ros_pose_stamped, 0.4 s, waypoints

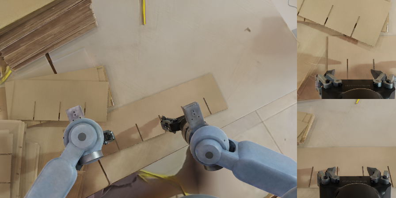R 395 -189 68, 56 -4 -83, -10 -99 -2, 79. L 423 80 61, 15 -3 -99, -10 -99 1, 88. Camera 122 49 1292, 27 -14 -95, -47 -88 0
right_pose: {position: {x: 0.3946, y: -0.1889, z: 0.0675}, orientation: {x: 0.954, y: -0.051, z: 0.294, w: 0.007}}
right_gripper: {position: 0.0786}
left_pose: {position: {x: 0.4233, y: 0.0801, z: 0.0609}, orientation: {x: 0.996, y: -0.051, z: 0.077, w: 0.009}}
left_gripper: {position: 0.0884}

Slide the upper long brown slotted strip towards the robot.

right_pose: {position: {x: 0.4081, y: -0.1791, z: 0.0334}, orientation: {x: 0.955, y: -0.051, z: 0.292, w: 0.017}}
right_gripper: {position: 0.0775}
left_pose: {position: {x: 0.4294, y: 0.0633, z: 0.0215}, orientation: {x: 0.996, y: -0.052, z: 0.070, w: 0.001}}
left_gripper: {position: 0.0876}
